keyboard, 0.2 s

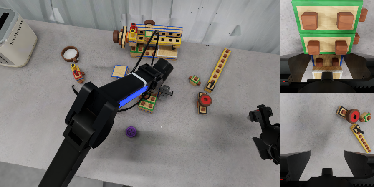R 361 574 110, 3 91 42, -29 -39 87, 70. L 55 741 305, 7 97 22, -95 0 32, 64. Camera 757, 0 93 37, 100 0 0

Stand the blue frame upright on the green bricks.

R> x1 L> d1 r8 s4 z17
